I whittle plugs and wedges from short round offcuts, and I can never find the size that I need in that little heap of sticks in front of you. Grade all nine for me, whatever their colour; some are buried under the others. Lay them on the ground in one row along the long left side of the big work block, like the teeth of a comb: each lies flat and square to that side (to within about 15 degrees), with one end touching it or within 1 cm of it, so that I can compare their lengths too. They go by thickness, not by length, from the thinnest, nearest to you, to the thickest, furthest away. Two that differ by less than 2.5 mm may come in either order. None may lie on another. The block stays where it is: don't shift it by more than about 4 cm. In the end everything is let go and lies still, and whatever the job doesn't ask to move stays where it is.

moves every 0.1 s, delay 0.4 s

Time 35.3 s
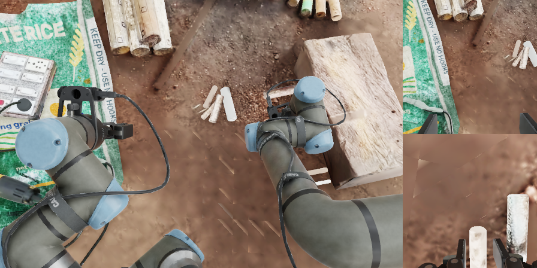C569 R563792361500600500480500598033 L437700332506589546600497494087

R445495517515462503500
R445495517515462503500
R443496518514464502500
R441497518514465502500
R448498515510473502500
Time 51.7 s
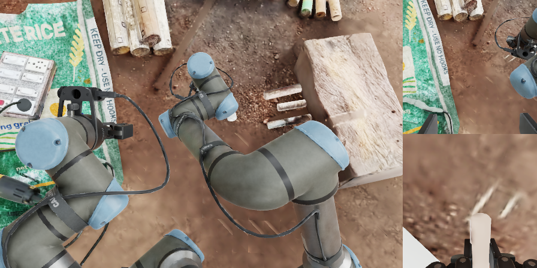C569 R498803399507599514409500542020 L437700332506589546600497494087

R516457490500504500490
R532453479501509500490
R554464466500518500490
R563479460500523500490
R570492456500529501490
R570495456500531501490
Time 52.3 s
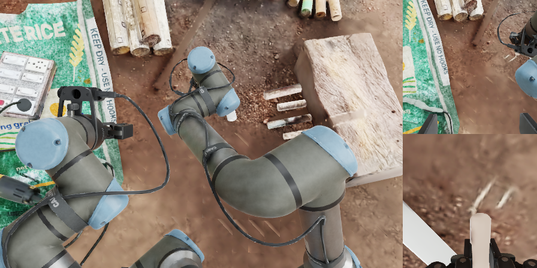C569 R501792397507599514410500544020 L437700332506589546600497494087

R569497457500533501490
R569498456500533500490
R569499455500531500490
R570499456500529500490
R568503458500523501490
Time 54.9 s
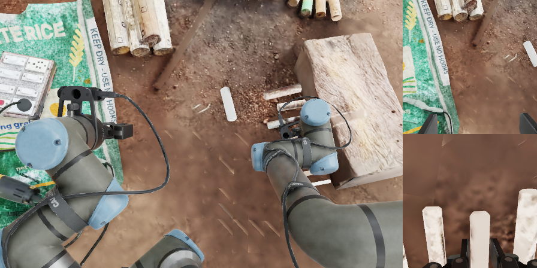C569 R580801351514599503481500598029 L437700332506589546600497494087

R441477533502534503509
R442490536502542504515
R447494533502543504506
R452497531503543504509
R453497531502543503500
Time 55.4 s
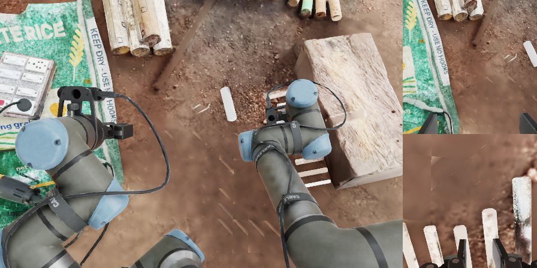C569 R565784358513599501499499600036 L437700332506589546600497494087

R453498531502543504500
R451498532502543504500
R448498534502542504500
R445497536502541503500
R452498531501532503500
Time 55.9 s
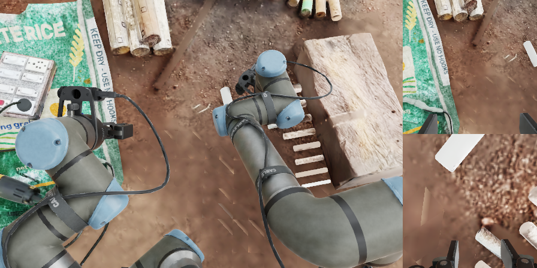C569 R541782373507600499564497577050 L437700332506589546600497494087

R460499525501523502500
R478500513500510501500
R490500505500504500500
hold
hold
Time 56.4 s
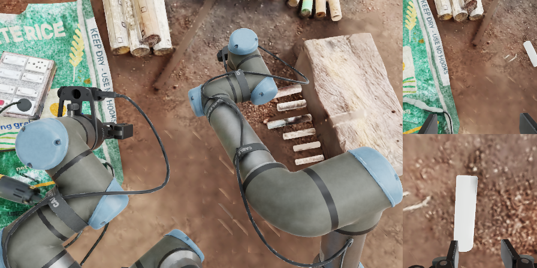C569 R519780389501600500597499526050 L437700332506589546600497494087

hold
R499519500
R499538500
R499549499
R499544499501500500500
R499533499
R500525499
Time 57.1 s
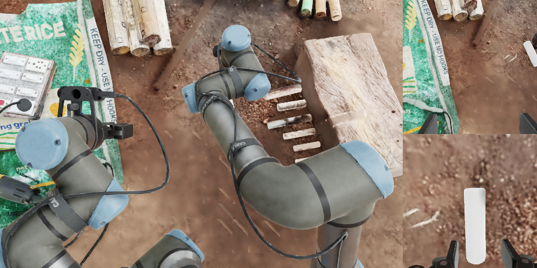C569 R515784392500600500598500520050 L437700332506589546600497494087

R500515499
R500511499
R500505499499500500460
R500502499499500500460
R500500499500500500460
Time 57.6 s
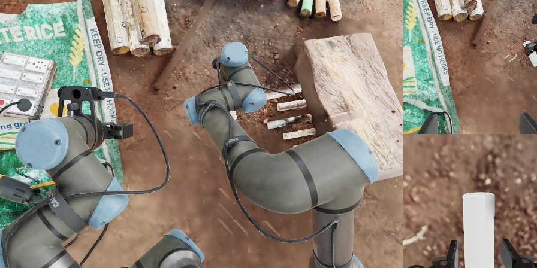C569 R515800392500600501598500520050 L437700332506589546600497494087

R500500500500500500466
R500500500500500500466
R500500500500500500466
hold
hold
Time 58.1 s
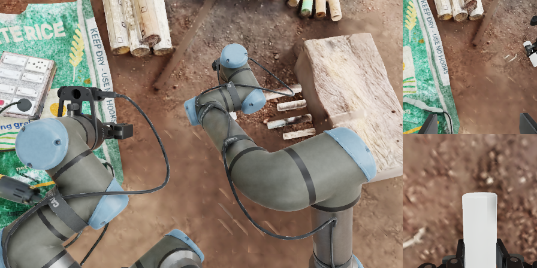C569 R515802391500600501598500520034 L437700332506589546600497494087

hold
hold
R500486500
R500472500
R510458508500489500490
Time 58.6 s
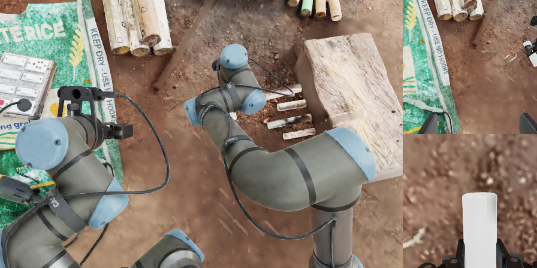C569 R515802391500600501598500520034 L437700332506589546600497494087

R521455515500478500490
R530466520500465500490
R531479520500460500490
R530491520500457500490
R530495519500457500490
R529497518500457500490
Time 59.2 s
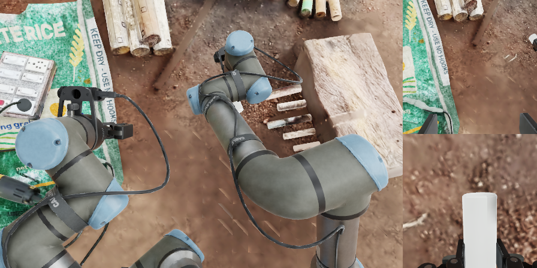C569 R520788394500600500593500537034 L437700332506589546600497494087

R529498518500457500490
R529500519500457500490
R531501520500457500490
R538504524500459500490
R544506527500461500490
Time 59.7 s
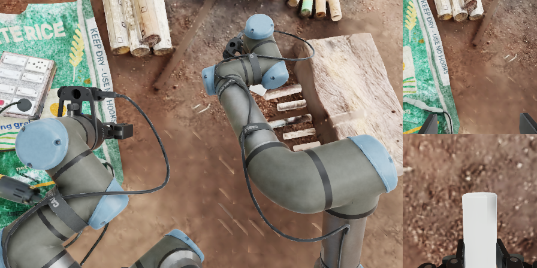C569 R533784403500600500548500588034 L437700332506589546600497494087

R544517525500477500490
R541525521500491499490
R529531513
R520530508
R510525503
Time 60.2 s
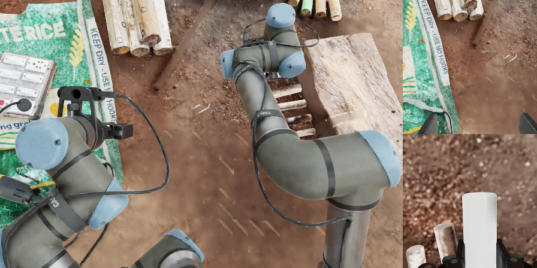C569 R550785413500600500485500599034 L437700332506589546600497494087

R509521501
R506514501
R506510501
R503505500
R502502500
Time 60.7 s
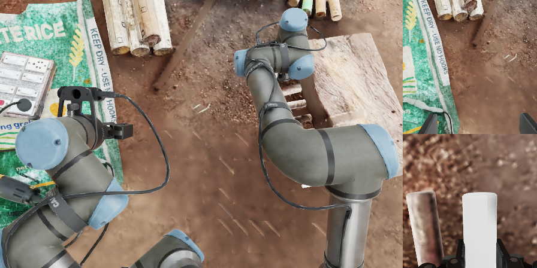C569 R561797418500600500482500598034 L437700332506589546600497494087

hold
hold
hold
R501500500500500500514
R501499500500500500510
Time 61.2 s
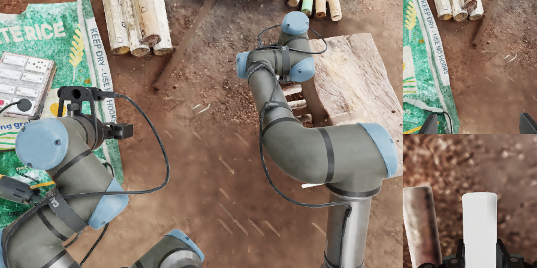C569 R562800418500600500482500598034 L437700332506589546600497494087

R498486500500500500510
R495474499500500500507
R491450496
R489437493
R493427481501500499520
R498429470501500498520
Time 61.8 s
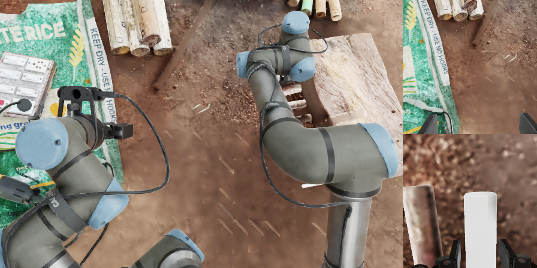C569 R562798417500600500482501598045 L437700332506589546600497494087

R505434457501500497537
R508439453501500497525
R511443448501500496523
R512443447501500496514
R512446447501500496505
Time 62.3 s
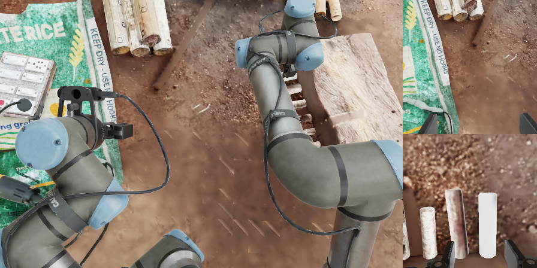C569 R560770409502600500482500598061 L437700332506589546600497494087

R512447449501500497500
R509458459
R508467468
R504484483
R502493492
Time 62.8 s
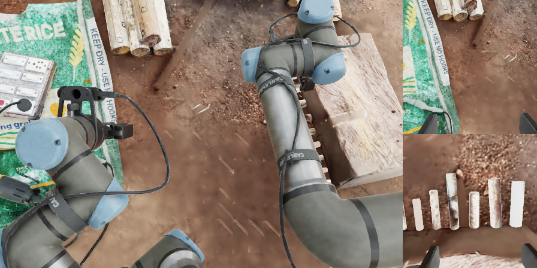C569 R566744385508600502482500598087 L437700332506589546600497494087

hold
hold
hold
hold
hold
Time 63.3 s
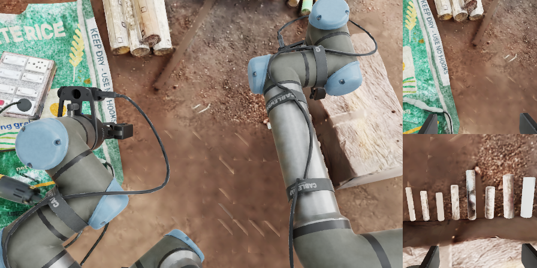C569 R568734375509600502482500598087 L437700332506589546600497494087

hold
hold
hold
hold
hold
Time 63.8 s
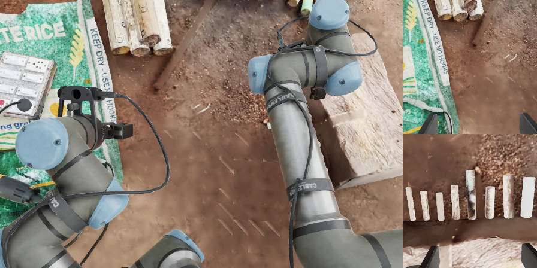C569 R568733375509600502482500598087 L437700332506589546600497494087

hold
hold
hold
hold
hold
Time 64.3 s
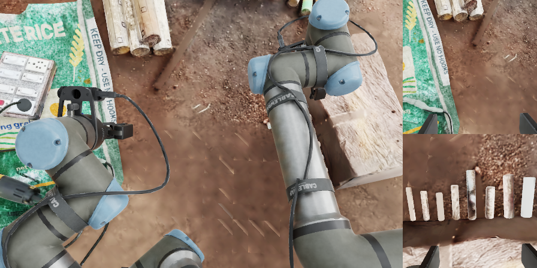C569 R568733375509600502482500598087 L437700332506589546600497494087

done
